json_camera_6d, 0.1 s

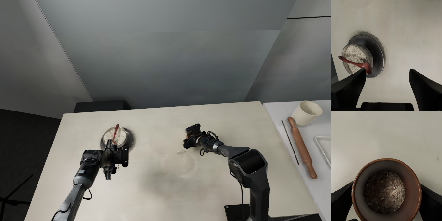R 154 164 1015, -19 5 98, 92 -34 20, 86. L -236 223 802, 1 27 96, 4 96 -27, 70. Camera 914, -2 -63 -78
{"right": {"position": [0.154, 0.164, 1.015], "rotation": [-0.346, -0.938, -0.024, 0.918, -0.344, 0.199], "gripper": 0.086}, "left": {"position": [-0.236, 0.223, 0.802], "rotation": [0.999, -0.039, -0.001, 0.037, 0.963, -0.267], "gripper": 0.070}}

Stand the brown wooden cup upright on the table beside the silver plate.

{"right": {"position": [0.152, 0.162, 1.014], "rotation": [-0.350, -0.936, -0.034, 0.915, -0.350, 0.201], "gripper": 0.055}, "left": {"position": [-0.236, 0.223, 0.802], "rotation": [0.999, -0.039, -0.001, 0.037, 0.963, -0.267], "gripper": 0.070}}
